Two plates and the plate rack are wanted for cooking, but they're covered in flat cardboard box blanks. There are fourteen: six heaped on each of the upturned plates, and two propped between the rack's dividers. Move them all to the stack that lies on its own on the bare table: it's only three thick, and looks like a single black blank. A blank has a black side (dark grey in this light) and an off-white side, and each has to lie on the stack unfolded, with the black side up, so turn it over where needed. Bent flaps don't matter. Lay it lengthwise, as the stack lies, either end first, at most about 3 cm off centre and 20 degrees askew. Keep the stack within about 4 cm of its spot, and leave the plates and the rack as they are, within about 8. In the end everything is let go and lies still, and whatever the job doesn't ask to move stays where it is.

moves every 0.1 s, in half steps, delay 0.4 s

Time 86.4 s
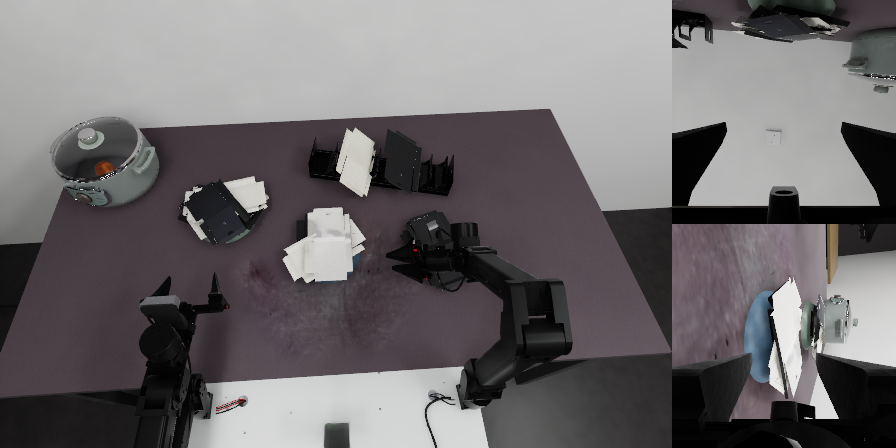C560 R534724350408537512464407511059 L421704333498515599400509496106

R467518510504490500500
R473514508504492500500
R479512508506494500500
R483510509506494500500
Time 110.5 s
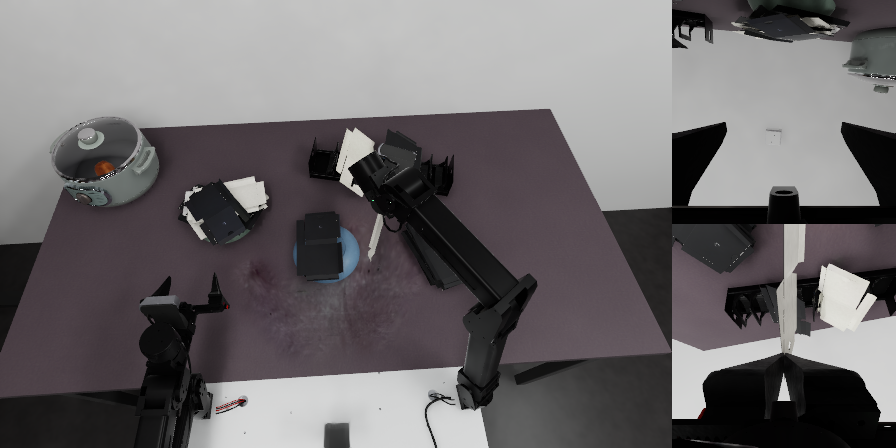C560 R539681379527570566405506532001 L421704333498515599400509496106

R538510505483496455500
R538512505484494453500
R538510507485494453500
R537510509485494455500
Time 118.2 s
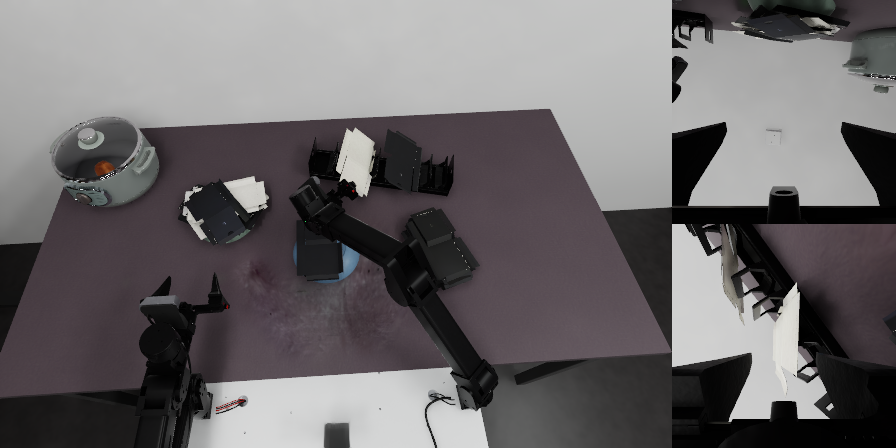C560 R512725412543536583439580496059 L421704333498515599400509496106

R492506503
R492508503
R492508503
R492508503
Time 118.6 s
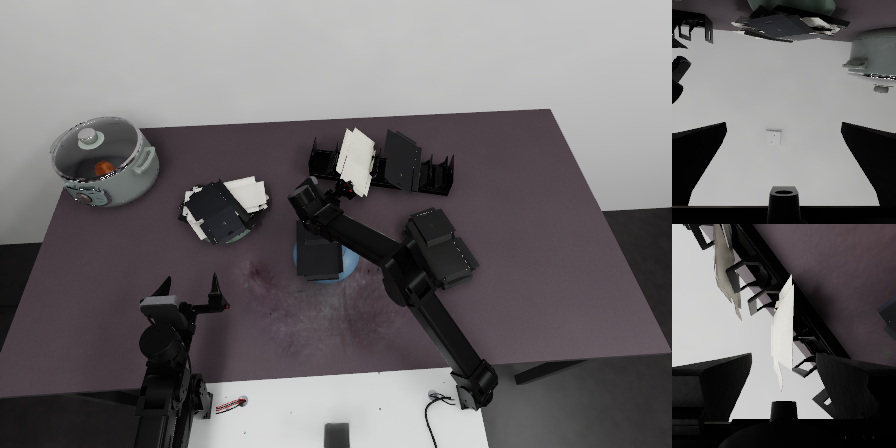C560 R510726413542536584439579497059 L421704333498515599400509496106

R494504502
hold
hold
hold
hold
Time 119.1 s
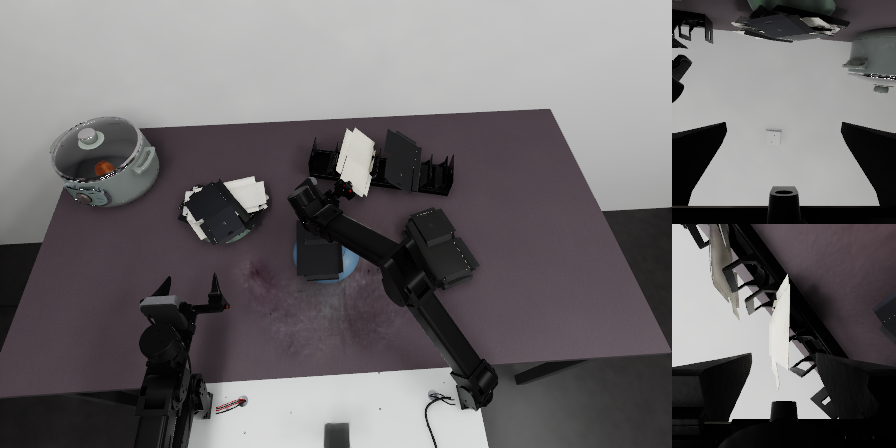C560 R510727413541536584439579496059 L421704333498515599400509496106

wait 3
R507502515
R516506531
R521506542
R526506548
R516504529
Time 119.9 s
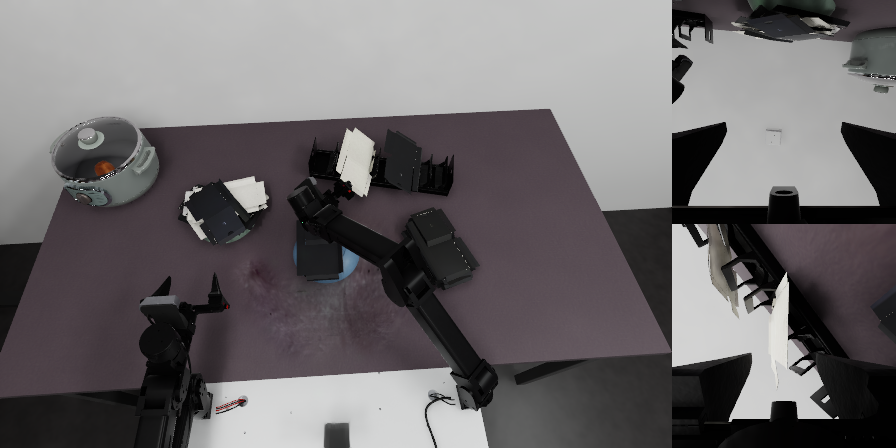C560 R509727414540535584439579496059 L421704333498515599400509496106

R505504510
R496500498500498500481
R496500496500498500481
R498500496500500500469
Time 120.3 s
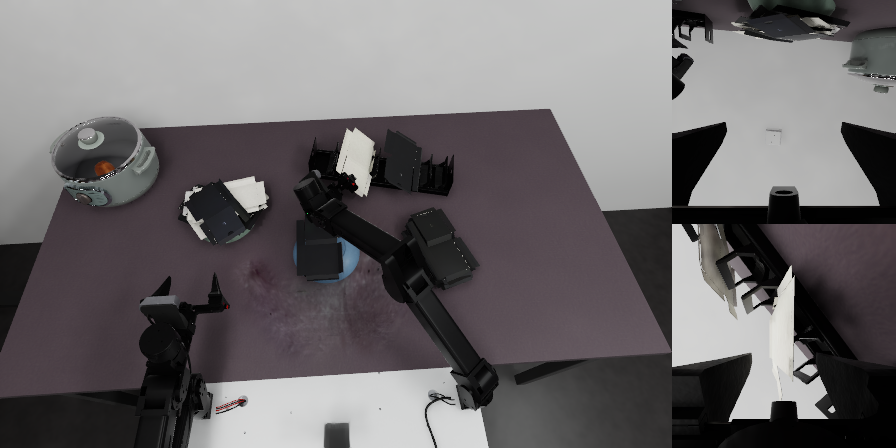C560 R514728421541535584439579497059 L421704333498515599400509496106

R500494496500500500478
R500492496502500500468
R500492496502502502479
R500490498502502502492
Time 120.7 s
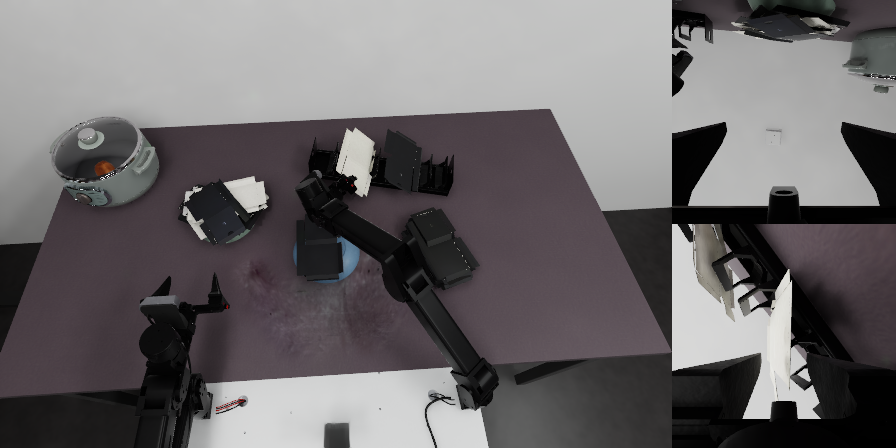C560 R513729421541536584439579496032 L421704333498515599400509496106

R502488498
R502468500
R500444502
R500428502
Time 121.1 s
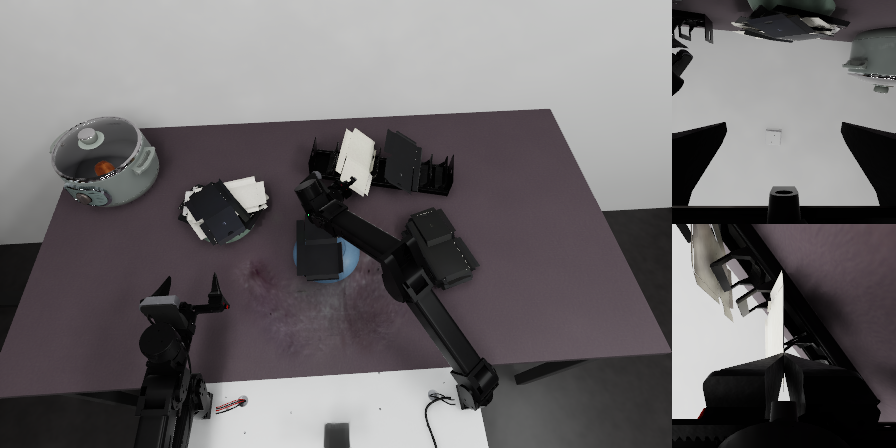C560 R512729420540536584439579496000 L421704333498515599400509496106

R502430498
R506436494
R509438493
R509466493
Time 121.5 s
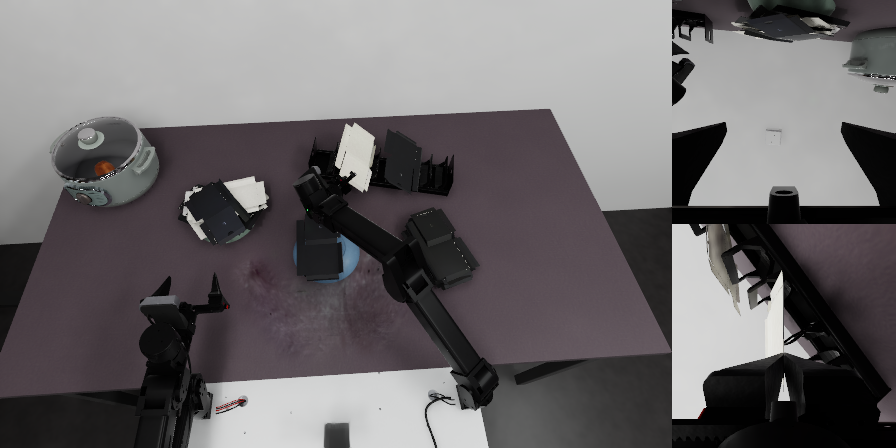C560 R512721421540535584438578497000 L421704333498515599400509496106

R504490494
R504502496
hold
hold
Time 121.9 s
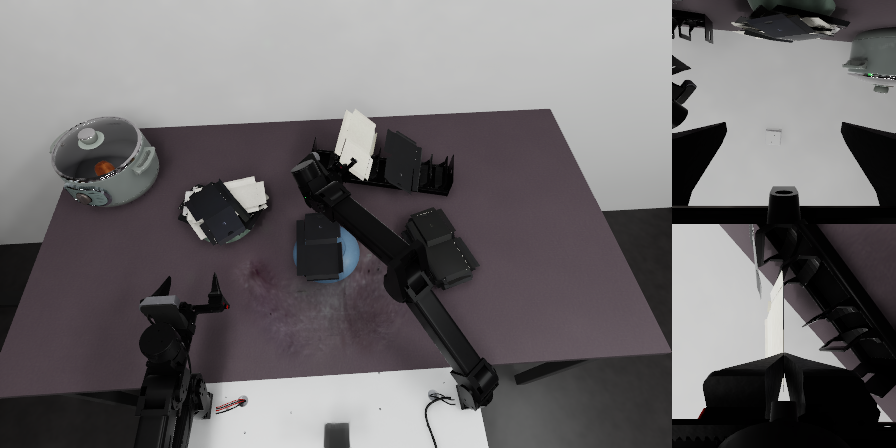C560 R512709421540535585438578497000 L421704333498515599400509496106

hold
R527468512505500514500
R550434524510500531500
R566404531517500545500
R574392530520500548500
R567410521517496545500
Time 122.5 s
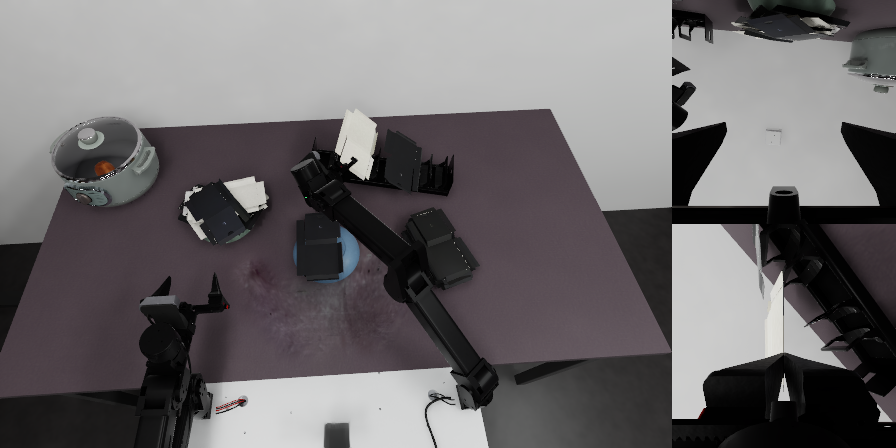C560 R513710420540537584438578495000 L421704333498515599400509496106

R563424515515492545500
R570434509513492547500
R574434506515492547500
R574444500513492543500
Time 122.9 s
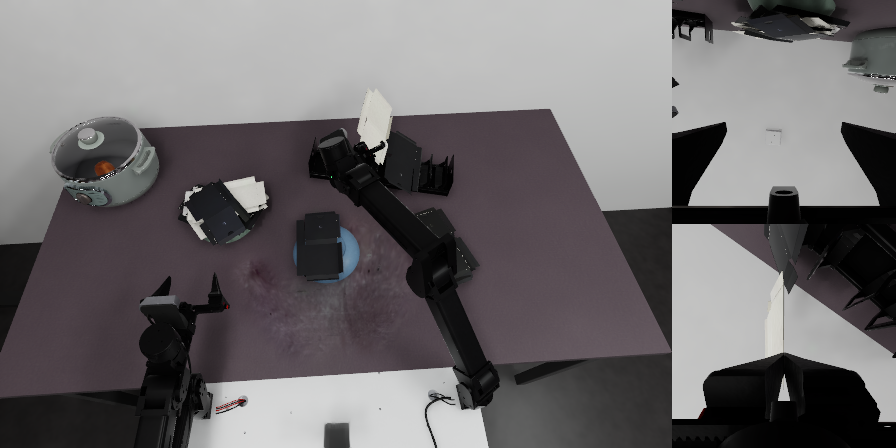C560 R528692426531538587419558503000 L421704333498515599400509496106

R563454493511490539500
R545464491508490533500
R545468485508490531500
R550470478508490533500
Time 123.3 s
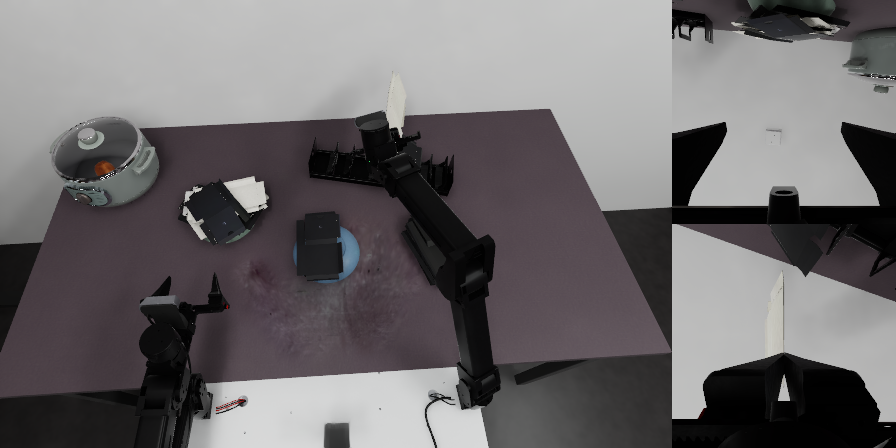C560 R543682426518539590406534504000 L421704333498515599400509496106

R548470482508490531500
R550468476510490531500
R549474466508488533500
R540476469506490531500
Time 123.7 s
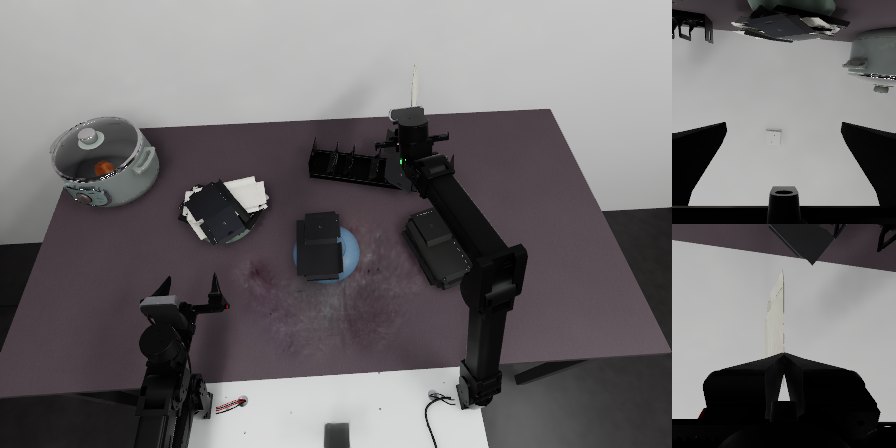C560 R554678423506539592401514501000 L421704333498515599400509496106

R539476463506490531500
R539482455504486532500
R535484459504488528500
R534482454504488530500
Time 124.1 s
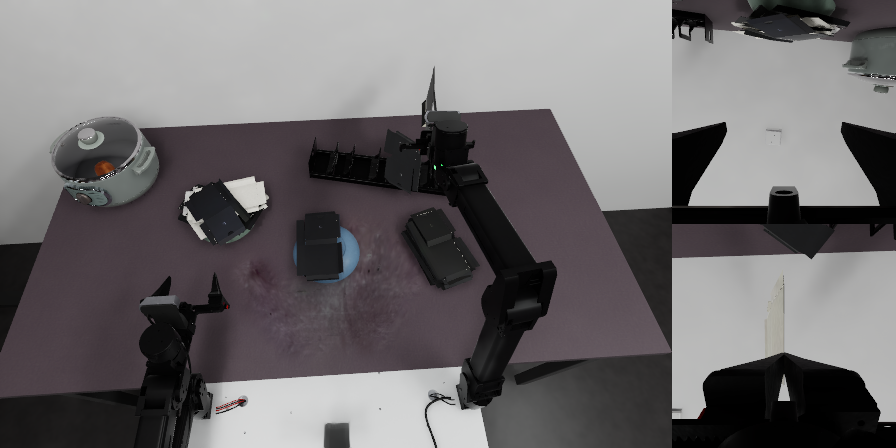C560 R565675418497537593400494499000 L421704333498515599400509496106

R532488444502486532500
R526488452502486528500
R524490450500488528500
R523494440498486532500
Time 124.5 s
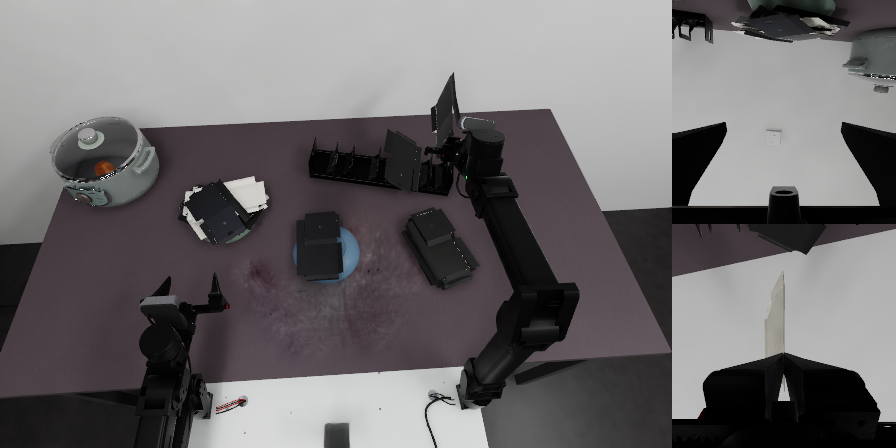C560 R573675410486536592403475495000 L421704333498515599400509496106

R518492449498488526500
R516494447496488528500
R515502437494486532500
R510500451494488526500
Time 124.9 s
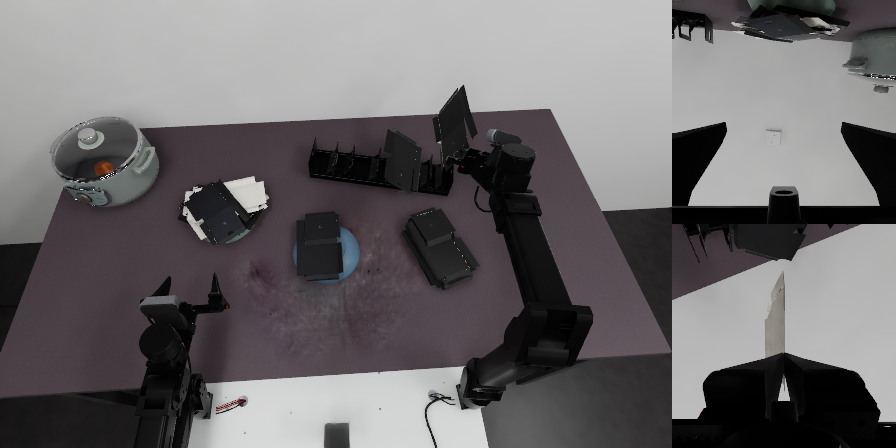C560 R580675400474534590411455491000 L421704333498515599400509496106

R506504450494488526500
R509512438490488531500
R506506452494490524500
R499510454492490525500
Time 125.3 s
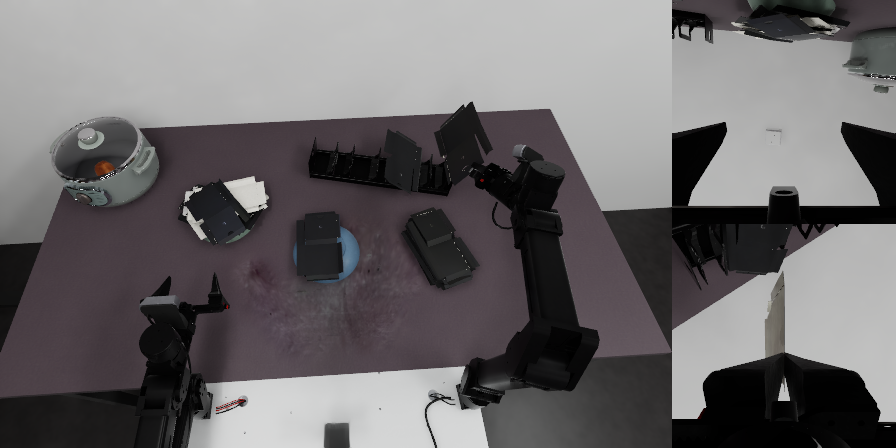C560 R585676390464533587421439490000 L421704333498515599400509496106

R500522444490488531500
R505534436485490537500
R501538438483490539500
R496542442483490537500
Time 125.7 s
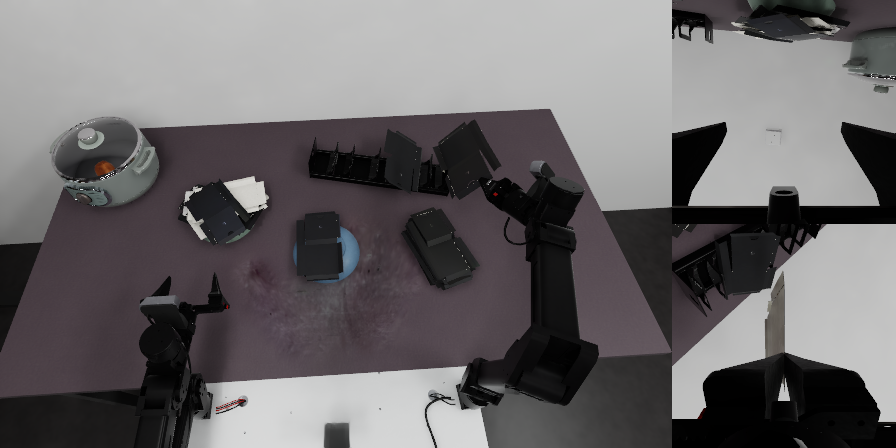C560 R587680381455532583433426492000 L421704333498515599400509496106

R494546445481492537500
R493526465490494523500
R492526467490494523500
R493536459488494529500
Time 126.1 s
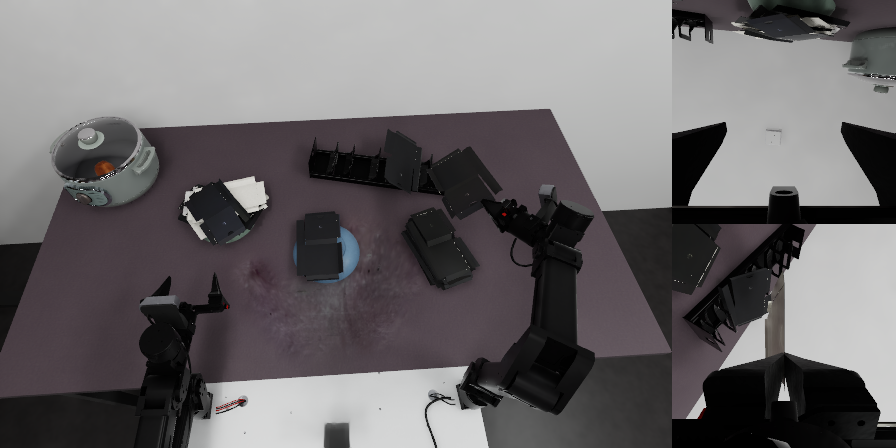C560 R589689370445530578454411502000 L421704333498515599400509496106

R492550451483496537500
R488550449483496539500
R491552457490496529500
R497556466497496520500
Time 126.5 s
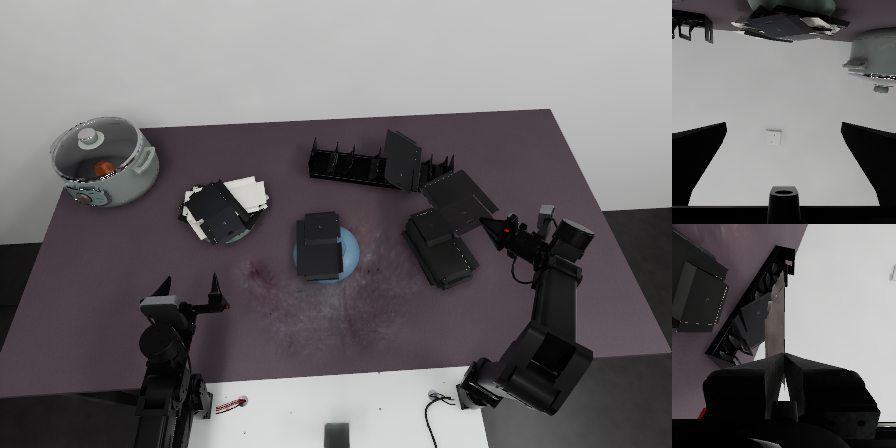C560 R589698363439528575471405512000 L421704333498515599400509496106

R498540478503496510500
R499538482508496503500
R499540486510496499500
R499530488508496499500
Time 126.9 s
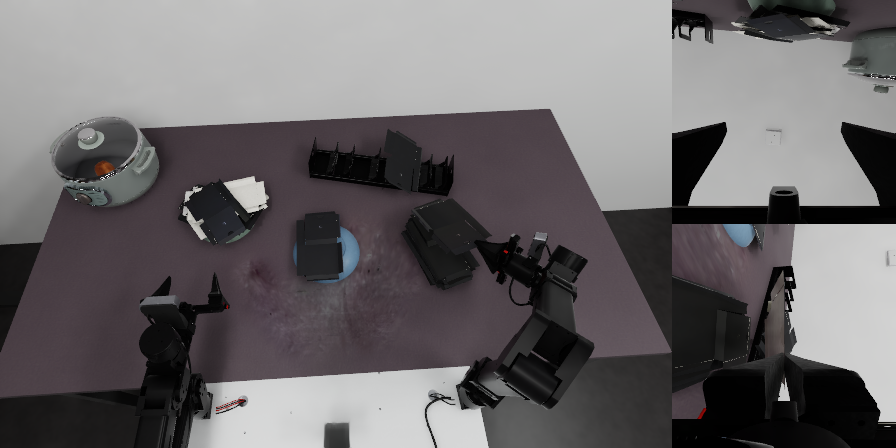C560 R588710355435524572492403525000 L421704333498515599400509496106

R501522492508496497500
R501522490508496497500
R501526490508498499500
R499514492508498499500
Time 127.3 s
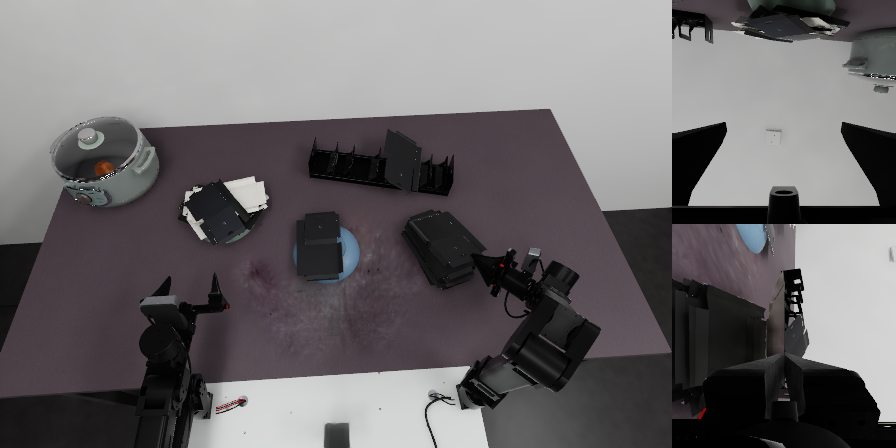C560 R588719352434523572494403525000 L421704333498515599400509496106

R498508494508496497500
R498506494506496498500
R499508492
R498506494506498498500
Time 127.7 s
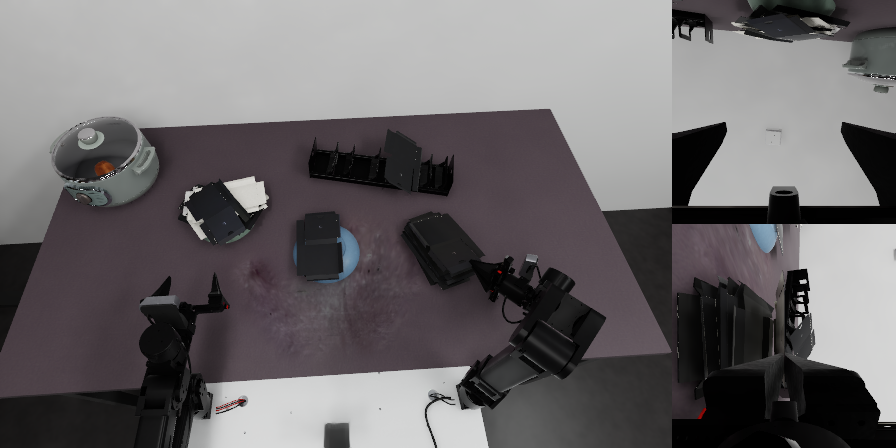C560 R589725351434522572494403524000 L421704333498515599400509496106

R496506494506498498500
R496508494506498498500
R498506494506498500500
R498500496506498500500
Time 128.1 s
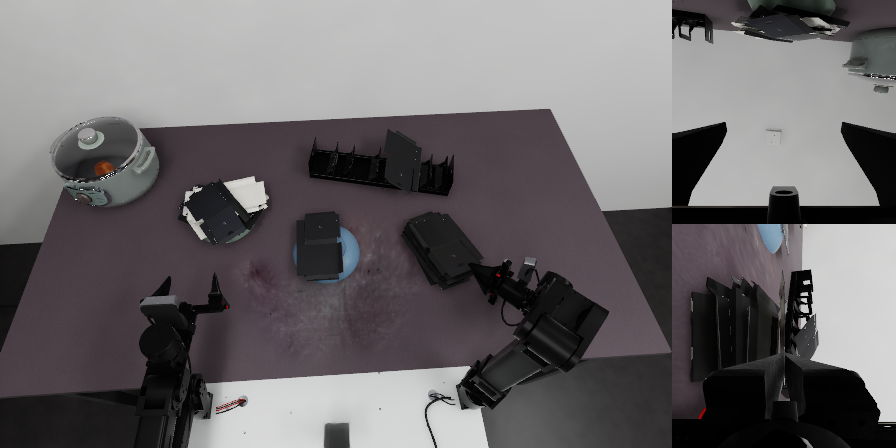C560 R589727350434523571493403524000 L421704333498515599400509496106

R498494496506498500500
R496492496506498498500
R496492498506498500500
R496492498506498500500
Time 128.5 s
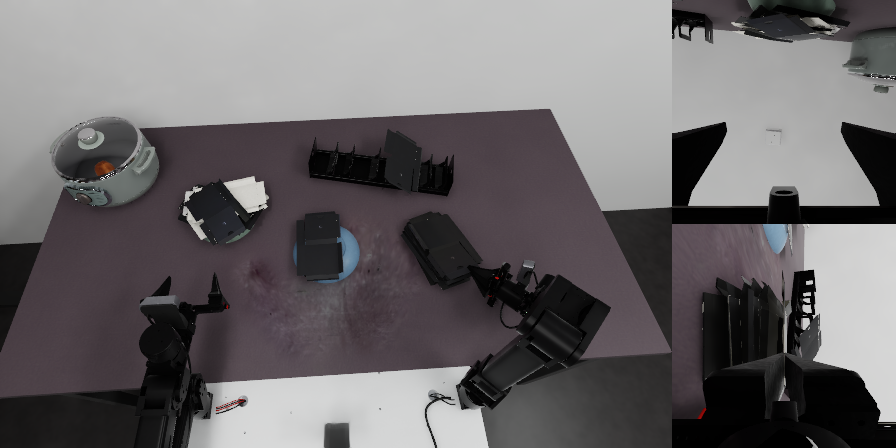C560 R589730350434522571493403524000 L421704333498515599400509496106

R496492498506498500500
R496494498
R498494498
hold
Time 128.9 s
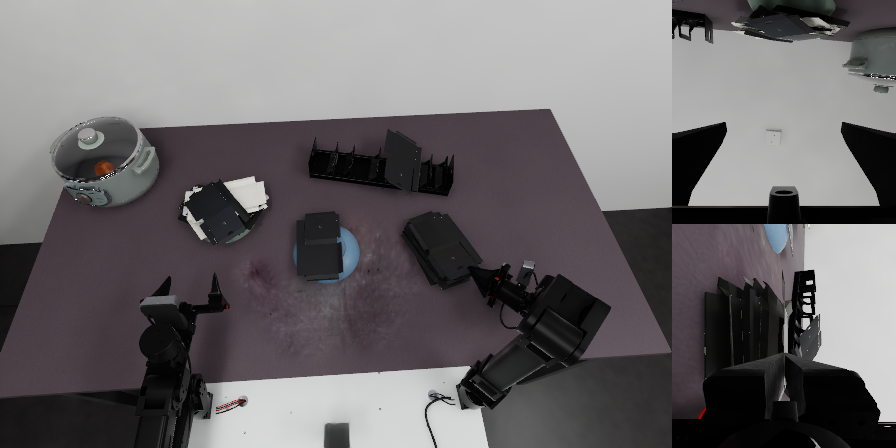C560 R589730350433522571493403523000 L421704333498515599400509496106

hold
hold
hold
hold
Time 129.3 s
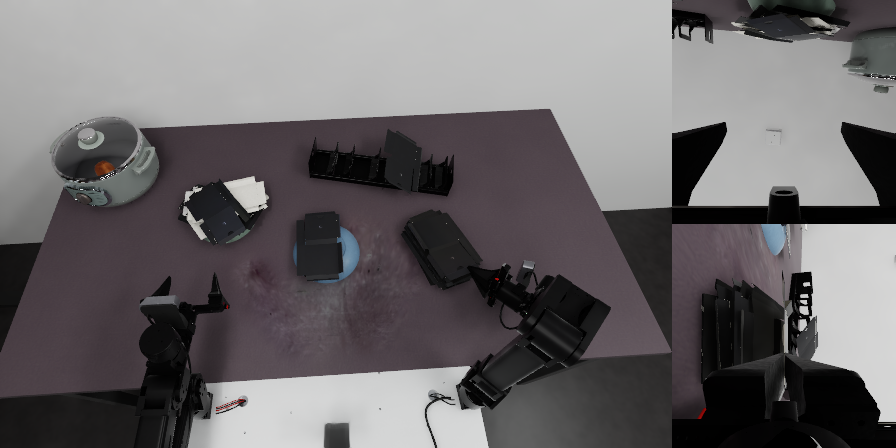C560 R589729349433521571493403521000 L421704333498515599400509496106

R500500502484500493540
R500500502471500488540
R507504483465502485533
R515510465467502487513
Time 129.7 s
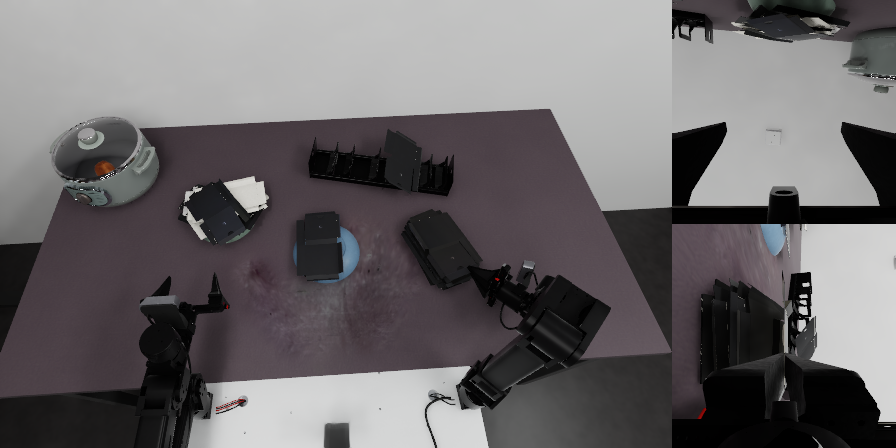C560 R589729349433520571493403521000 L421704333498515599400509496106

R510510469479500492500
R506478472486498495500
R510446473488498495500
R505458480492498497500
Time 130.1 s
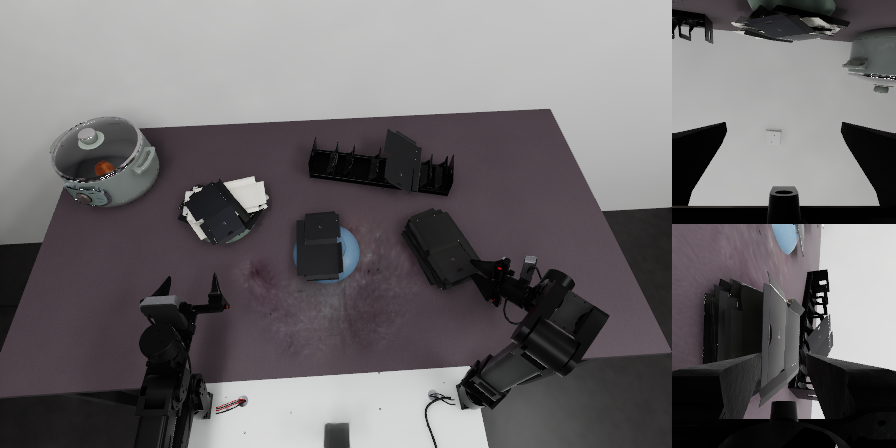C560 R591728347436537567486408537043 L421704333498515599400509496106

R497490486492498499500
R497506492494498500500
R500506496
R500504498
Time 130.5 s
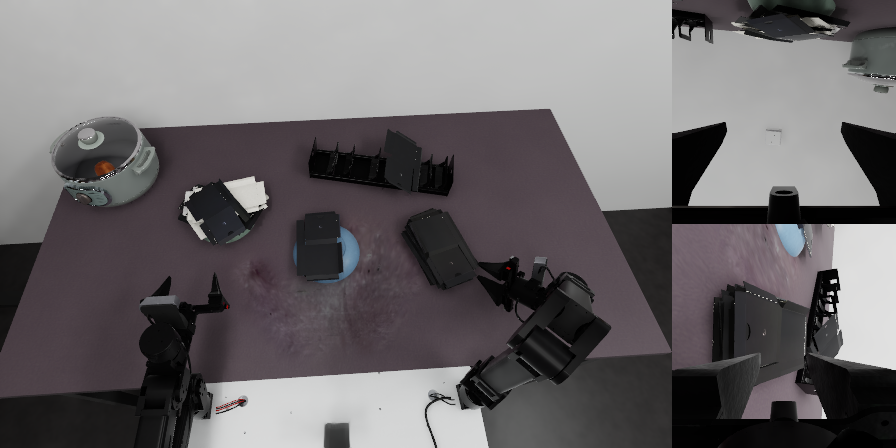C560 R593720344436542565483410541044 L421704333498515599400509496106

R500504498
hold
hold
hold
